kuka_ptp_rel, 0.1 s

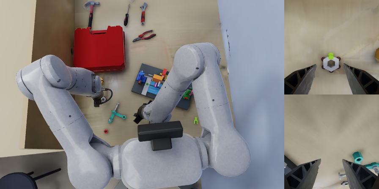R joints 19 -98 -60 -125 -36 24 26, 237 51 57, 25 37 -89, -72 69 8, 35. L joints -27 -69 86 -105 114 -8 15, 340 251 38, 1 0 -100, 100 -7 1, 45. Camera 22 50 1057, 30 -3 -95, -10 -99 0

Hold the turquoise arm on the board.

R: PTP_REL {A1 -1.67, A2 -1.22, A3 0.86, A4 1.10, A5 -3.00, A6 -0.51, A7 2.46}
R: GRIP(35.7)
L: GRIP(46.5)
